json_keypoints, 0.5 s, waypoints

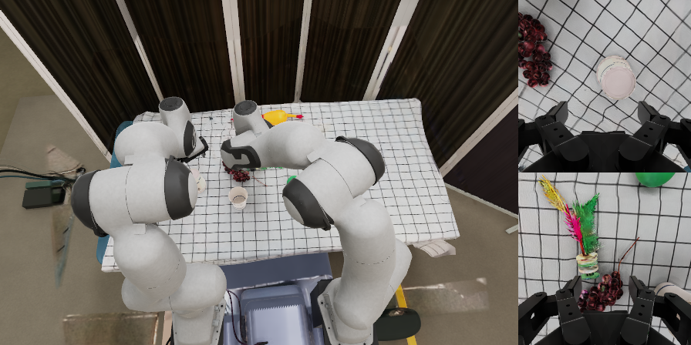R 503 55 110, 2 -2 -100, -100 -7 -2, 58. L 494 282 139, -1 0 -100, -59 81 1, 85. Camera -145 27 1184, 49 0 -87, -3 -100 -2
{"right": {"points": [500.7, 58.1, 229.7, 541.5, 57.7, 110.3, 463.9, 52.6, 109.1]}, "left": {"points": [495.0, 281.0, 259.2, 463.5, 323.9, 139.5, 525.1, 239.3, 138.8]}}

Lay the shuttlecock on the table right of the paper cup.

{"right": {"points": [528.4, 58.2, 207.3, 566.6, 62.5, 87.1, 489.1, 53.2, 87.5]}, "left": {"points": [495.0, 281.0, 259.2, 463.4, 323.9, 139.5, 525.2, 239.0, 138.8]}}
